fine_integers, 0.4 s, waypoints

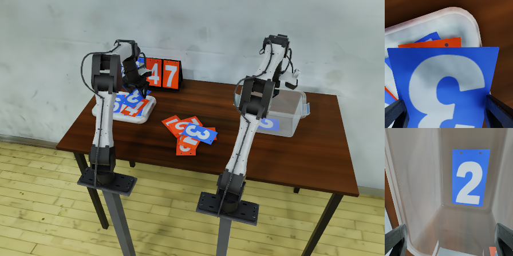R 479 -306 188, 24 -3 -97, -97 -3 -24, 86. L 445 281 85, 4 -9 -100, -26 -96 7, 74. Camera -619 -273 943, 71 19 -68, 26 -97 0
47858,-30631,18792,-21350,20725,-2942,8560,44505,28059,8496,30354,-3956,847,7436

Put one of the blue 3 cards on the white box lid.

47856,-30608,18799,-21355,20707,-2950,8559,44380,29015,4675,30512,-3061,-43,7062
